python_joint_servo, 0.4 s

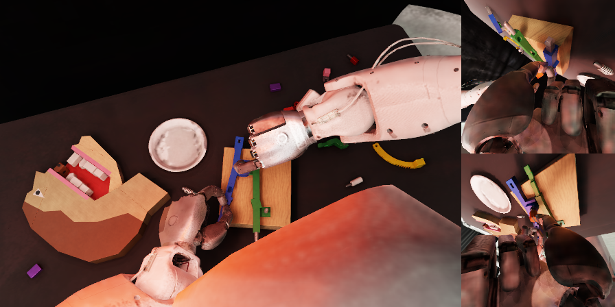R joints 107 -36 -49 93 -135 -40 5, 407 -71 115, 28 30 -91, -18 -92 -36, 30, tips -53 -73 197, -50 -111 198, -28 -77 96, -8 -81 89, 9 -88 81. L joints 79 -44 -38 110 -83 -52 -29, 356 2 65, 14 -70 -70, 98 19 0, 0, tips -46 89 187, -45 95 187, -29 79 95, -10 81 92, 9 87 82. Camera 186 62 801, 34 -14 -93, -37 -93 0
right.servo_j([1.867, -0.622, -0.863, 1.628, -2.348, -0.707, 0.088])
right.gripper.move(0.030)
right.move_thumb(-0.053, -0.073, 0.197)
right.move_index(-0.050, -0.111, 0.198)
right.move_middle(-0.028, -0.077, 0.096)
right.move_ring(-0.008, -0.081, 0.089)
right.move_little(0.009, -0.088, 0.081)
left.servo_j([1.384, -0.761, -0.656, 1.912, -1.445, -0.905, -0.509])
left.gripper.move(0.000)
left.move_thumb(-0.046, 0.089, 0.187)
left.move_index(-0.045, 0.095, 0.187)
left.move_middle(-0.029, 0.079, 0.095)
left.move_ring(-0.010, 0.081, 0.092)
left.move_little(0.009, 0.087, 0.082)

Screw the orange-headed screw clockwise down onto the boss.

right.servo_j([1.845, -0.619, -0.865, 1.618, -2.371, -0.713, 0.068])
right.gripper.move(0.032)
right.move_index(-0.050, -0.111, 0.197)
left.servo_j([1.385, -0.760, -0.658, 1.914, -1.445, -0.901, -0.516])
